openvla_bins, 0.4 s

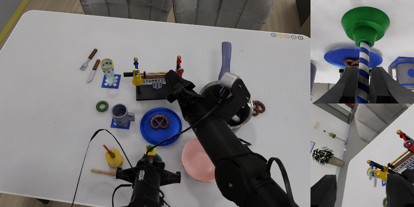R 52 -38 488, -36 -66 66, 55 42 72, 50. L -12 153 626, 4 -25 97, -100 -6 3, 11. Camera 698, 0 -50 -87

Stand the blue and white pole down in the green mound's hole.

128 128 128 128 128 128 160 128 129 128 128 128 128 0
